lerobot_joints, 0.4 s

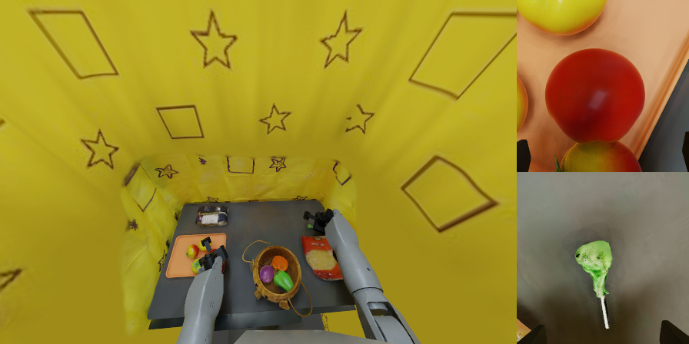R joints -8 -10 1 67 67 -17 60, 572 -298 77, 25 5 -97, 89 -40 21, 61. L joints -20 2 2 -97 41 42 -40, 391 287 90, 37 20 -91, 52 -85 2, 83. Torso joints -66. Base. Camera 158 61 985, 69 0 -73, 0 -100 0
{"right_j1.pos": -8.3, "right_j2.pos": -9.8, "right_j3.pos": 1.1, "right_j4.pos": 67.4, "right_j5.pos": 66.8, "right_j6.pos": -16.6, "right_j7.pos": 60.1, "right_grip.pos": 68, "left_j1.pos": -20.0, "left_j2.pos": 2.2, "left_j3.pos": 1.8, "left_j4.pos": -96.8, "left_j5.pos": 40.7, "left_j6.pos": 42.0, "left_j7.pos": -39.9, "left_grip.pos": 92, "t1.pos": -66.1, "forward.pos": 0.0, "left.pos": 0.0, "turn_left.pos": 0.0}

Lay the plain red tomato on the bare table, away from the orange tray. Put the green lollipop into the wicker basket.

{"right_j1.pos": -12.1, "right_j2.pos": -8.4, "right_j3.pos": 1.3, "right_j4.pos": 56.8, "right_j5.pos": 66.7, "right_j6.pos": -14.1, "right_j7.pos": 54.0, "right_grip.pos": 69, "left_j1.pos": -16.2, "left_j2.pos": 5.7, "left_j3.pos": 0.3, "left_j4.pos": -88.2, "left_j5.pos": 41.8, "left_j6.pos": 37.7, "left_j7.pos": -37.5, "left_grip.pos": 94, "t1.pos": -66.1, "forward.pos": 0.0, "left.pos": 0.0, "turn_left.pos": 0.0}
